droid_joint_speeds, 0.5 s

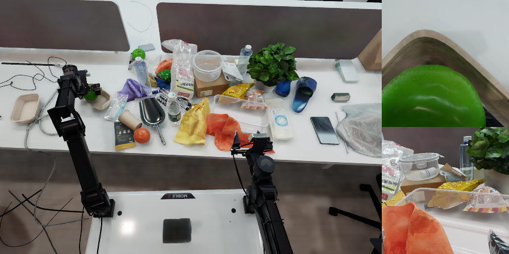R joints 5 2 -1 3 1 5, 246 -284 168, 100 7 -3, 6 -99 -10, 88. L joints 19 145 130 -44 7 10, 583 474 47, 50 5 -87, 12 -99 1, 78. Camera -185 -37 925, 53 -2 -85, -3 -100 1

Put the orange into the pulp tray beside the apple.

[0.00, 0.00, 0.00, 0.00, 0.00, 0.00, 0.00, 0.00, 0.00, 0.01, 0.00, 0.01, 0.00, 0.00]
